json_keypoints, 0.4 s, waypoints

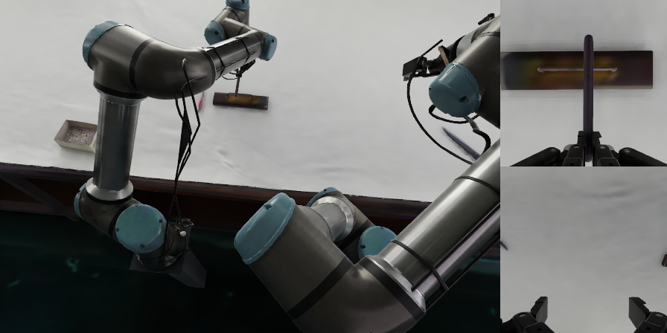R 378 -364 437, 50 -2 -87, 0 100 -2, 88. L 704 131 82, 0 0 -100, 1 100 0, 9. Camera -184 24 954, 47 2 -88, 9 -100 2
{"right": {"points": [317.6, -362.0, 541.3, 377.5, -417.7, 438.3, 377.6, -310.2, 436.4]}, "left": {"points": [704.1, 131.4, 202.1, 704.4, 145.8, 82.1, 704.0, 116.7, 82.1]}}

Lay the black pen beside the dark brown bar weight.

{"left": {"points": [667.0, -55.9, 194.1, 667.1, -46.0, 74.1, 667.0, -66.0, 74.1]}}
